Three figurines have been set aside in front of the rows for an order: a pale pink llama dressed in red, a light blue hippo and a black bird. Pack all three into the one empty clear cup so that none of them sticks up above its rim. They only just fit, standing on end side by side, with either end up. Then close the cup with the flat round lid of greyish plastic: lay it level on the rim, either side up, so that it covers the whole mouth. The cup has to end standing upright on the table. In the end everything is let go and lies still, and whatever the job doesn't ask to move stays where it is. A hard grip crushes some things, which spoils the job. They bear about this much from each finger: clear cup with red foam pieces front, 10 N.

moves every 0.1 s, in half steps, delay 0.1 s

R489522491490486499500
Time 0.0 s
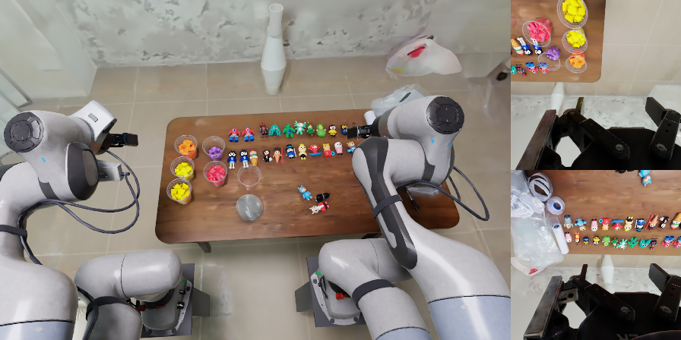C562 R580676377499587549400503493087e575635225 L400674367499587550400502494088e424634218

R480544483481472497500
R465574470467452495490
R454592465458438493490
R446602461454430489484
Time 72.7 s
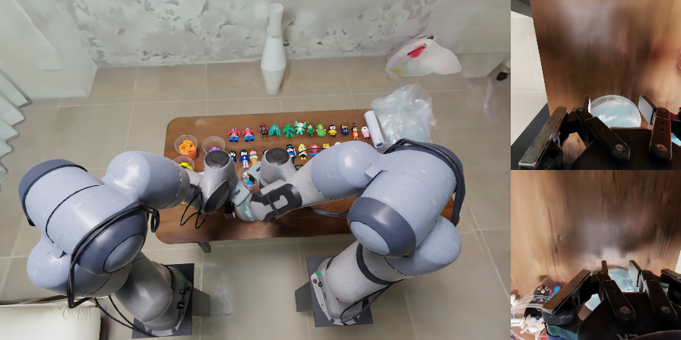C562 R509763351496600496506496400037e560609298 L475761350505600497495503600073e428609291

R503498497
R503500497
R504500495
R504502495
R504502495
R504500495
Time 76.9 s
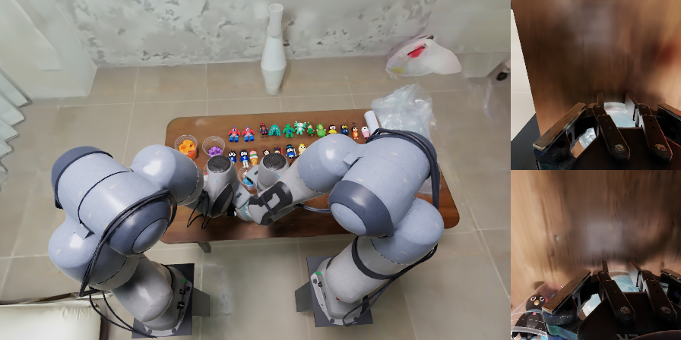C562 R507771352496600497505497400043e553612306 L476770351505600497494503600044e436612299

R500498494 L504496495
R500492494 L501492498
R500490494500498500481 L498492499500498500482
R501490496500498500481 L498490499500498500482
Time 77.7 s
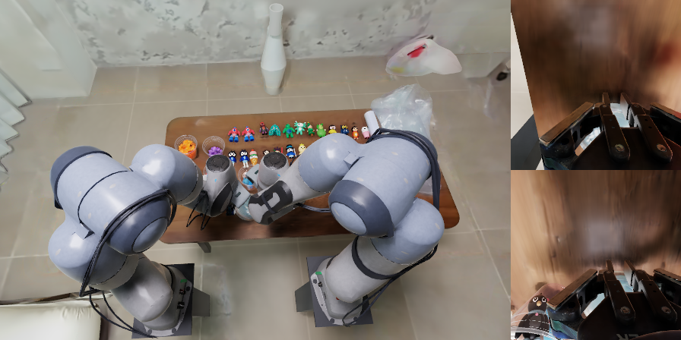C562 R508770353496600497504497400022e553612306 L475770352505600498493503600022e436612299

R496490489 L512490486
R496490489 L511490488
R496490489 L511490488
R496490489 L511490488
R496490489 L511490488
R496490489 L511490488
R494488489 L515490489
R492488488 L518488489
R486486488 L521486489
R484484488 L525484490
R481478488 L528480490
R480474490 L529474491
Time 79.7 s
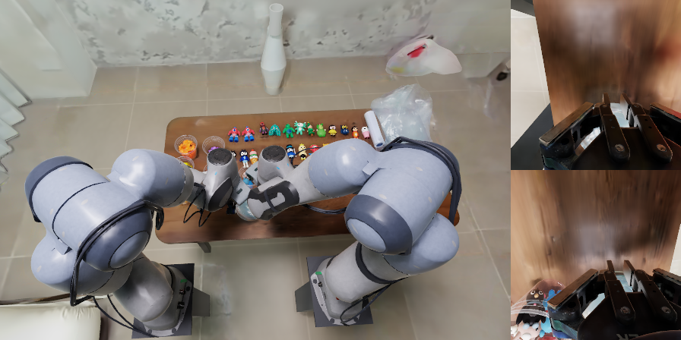C562 R509761349499600491505491401022e560609297 L477760349505600493495507600022e429609291

R463356497513498509500 L521362492510500495500
R465358504513498509500 L521366497511500496500
R466394539512500508500 L523402534511500496500
R468426576510500506500 L526436571510498498500
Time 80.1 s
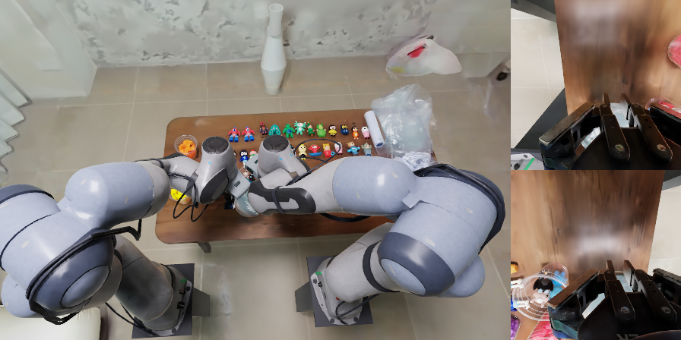C562 R509746349498600492506492401022e569607284 L477744348506600492496508600022e418607279

R469458608508500507500 L528468602508498499500
R470482625506498505500 L528492620
R471496627503496503500 L526506622
R473504625 L523516619502504507500
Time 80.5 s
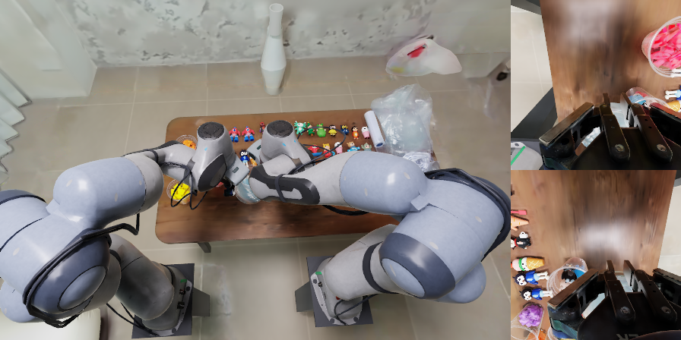C562 R509740360496600495504495400022e569608284 L477738359509600497494504600022e417608279

R473506609503494500500 L521520604501504508500
R475504595503494500500 L518518588501504508500
R472496566504492501500 L517510560499504507500
R470488543504492501500 L515504537500504506500
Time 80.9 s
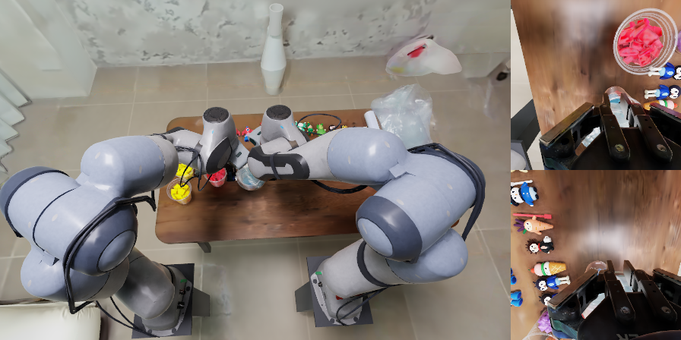C562 R510743373497600493503494400022e564608295 L478740373507600496493504600022e424608290

R469482526506492502500 L514498520502504504500
R469478518506492502500 L514494512
R468476515506492502500 L513492509
R468476515506492502500 L513492509
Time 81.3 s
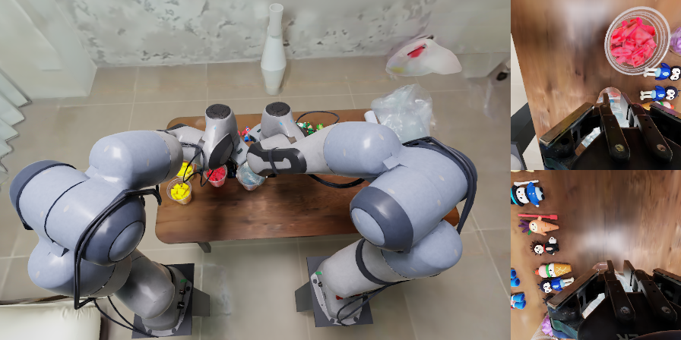C562 R510744376498600493503493400022e563609299 L478741375506600496493505600022e427609293

R468476515506494502500 L513492509
R468476515506494502500 L513492509
R467480519506494502500 L511498515
R465484522506494502500 L508504518
R463490526506494502500 L507512522
R461498529506494502500 L507520525
R463502526506494502500 L509526524
R465504525507494504500 L510530522
R467500522507494504500 L513526519
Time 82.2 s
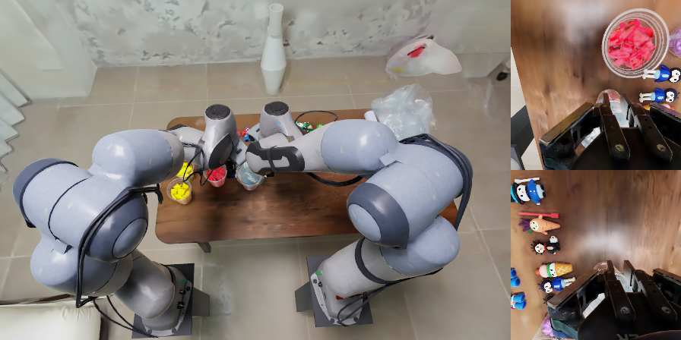C562 R510745377498600493503493400022e562609301 L477743376506600496494505600022e427609294

R469496520507494504500 L514520518
R470490519507492504500 L515510516
R470486519507492504500 L515504516
R484484518507492504500 L501500514
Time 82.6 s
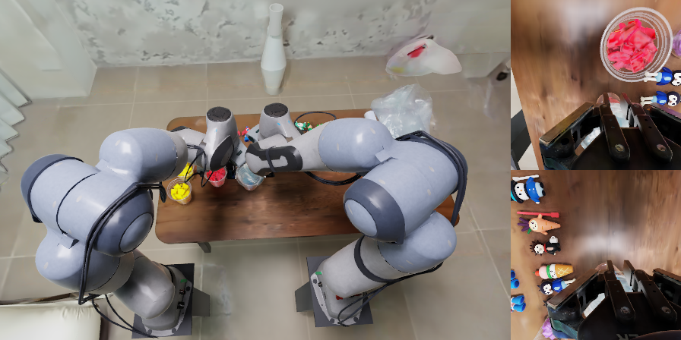C562 R509747378497600493503493400022e561610302 L477746376505600496494505600022e429610296

R500484518507494504500 L487500515
R507480519506494502500 L480498514
R514478515506494502500 L474494512
R519468512504494501500 L470484510
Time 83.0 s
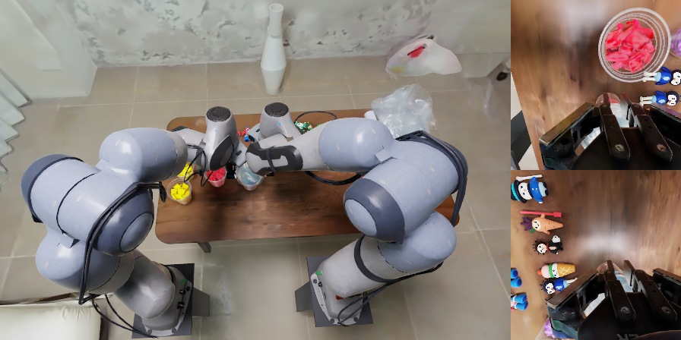C562 R509747379497600494503494400022e561610302 L477746377505600496495504600022e429610296

R525460508504494501500 L462472510
R530438505504494501500 L457450510
R537418500503494500500 L451428507
R541396496501494498538 L446406503500500503538
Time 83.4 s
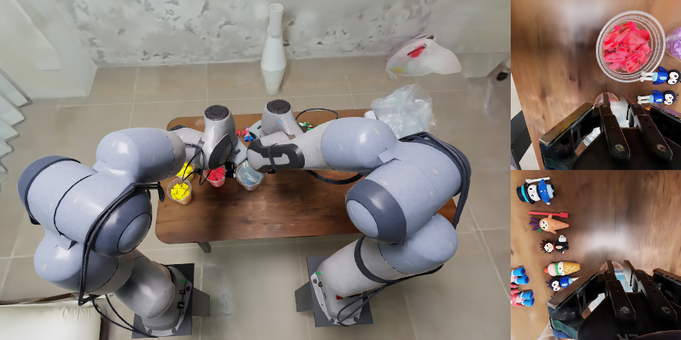C562 R510744381496600495503496400022e562609301 L476744377506600496495504600022e427610295

R543382493501494498538 L444390504500500503538
R542386492501494498538 L444394504502500504537
R539398492501494498524 L445406505503500505523
R533430489501494498511 L449438506502500507510
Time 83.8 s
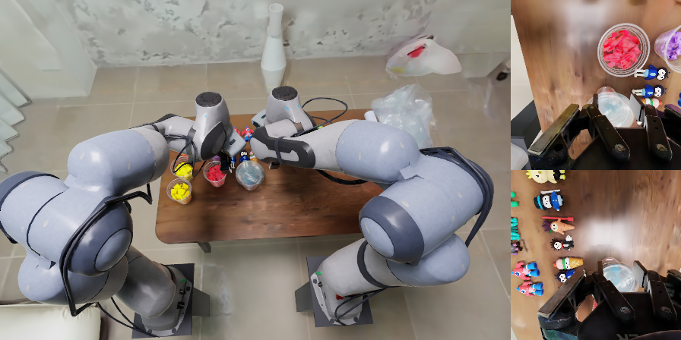C562 R513730382496600496503496400054e566608293 L474730377508600496495505600056e422608288

R528458490501494498500 L455468506502500507500
R524480491498494499500 L458488508501500508500
R524490491498494499500 L459498507501500508500
R524490491497494497500 L460498510501500508500
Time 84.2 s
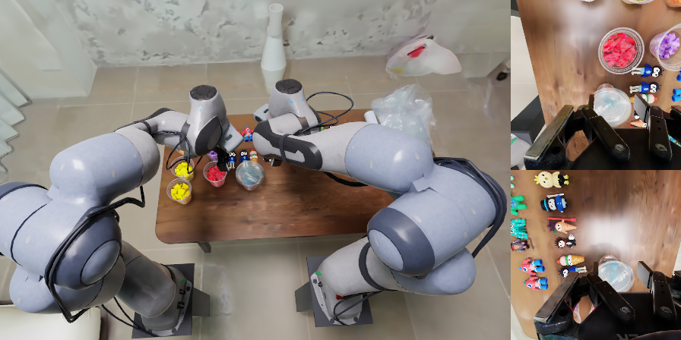C562 R514724381495600497503497400060e568607288 L473725377508600496495504600061e419608283

R521490492498494499500 L460498510501500508500
R519490493 L466496508502498507500
R512488495 L479496506
R508490494 L492494501
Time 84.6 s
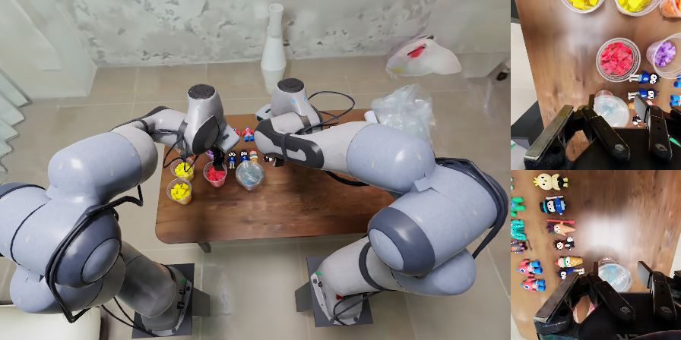C562 R516724381496600495505495400060e569607288 L468725378505600496496504600061e419608283

R505494494 L498494499
R504500495 L503494497
R503504497 L503496497
R501506498 L503498497
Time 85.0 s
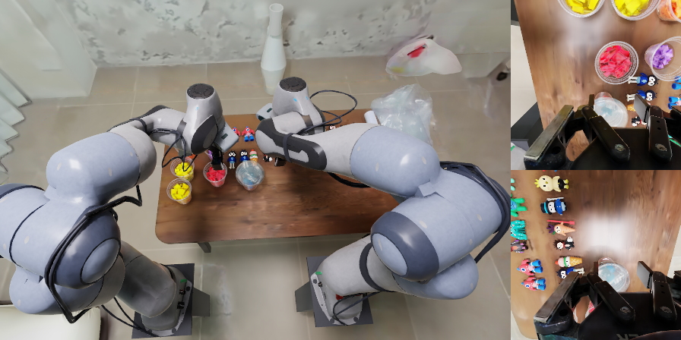C562 R517722380496600496506496400060e569607286 L467724378505600497496504600061e418608283

R500504503
R499502504
R499502504 L503502497
R496500505 L503502497
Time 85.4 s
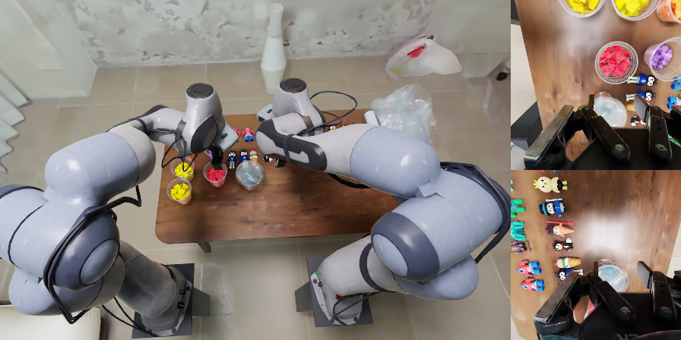C562 R517723380496600495506496400060e569607286 L467724378505600497495503600061e418607283

R496500505 L503502497
R496500505 L503502497
R496500505
R497502503
hold
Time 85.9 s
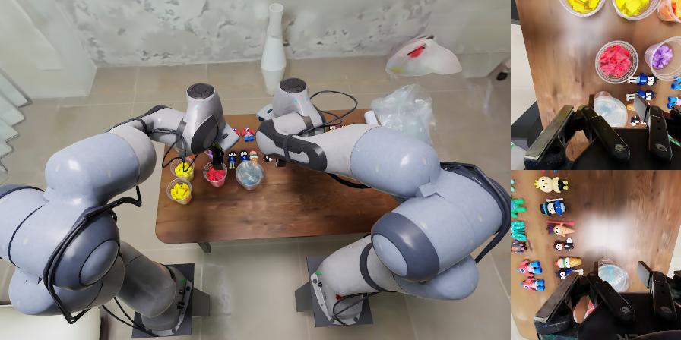C562 R517723380496600496506496400060e569607286 L468724378505600497495503600061e418607283

hold
hold
hold
hold
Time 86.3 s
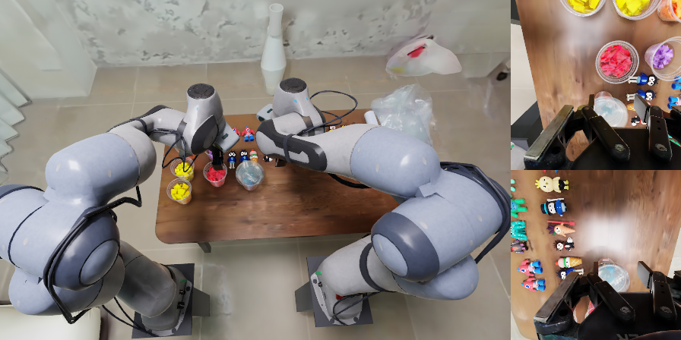C562 R517723380496600496506496400060e569607286 L468724378505600497495504600061e418607283

hold
hold
hold
hold
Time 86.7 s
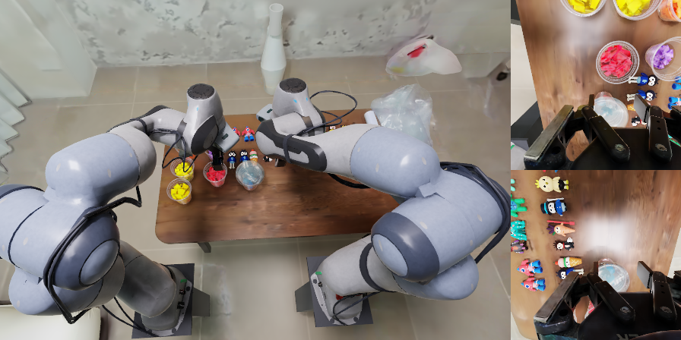C562 R517723380496600496506496400060e569607286 L468724378505600497495504600061e418607283

hold
hold
hold
hold
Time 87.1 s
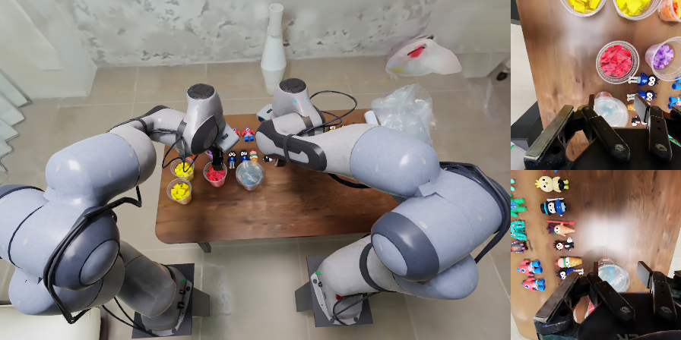C562 R517723380496600496506496400060e569607286 L468724378505600497495504600061e418607283

done
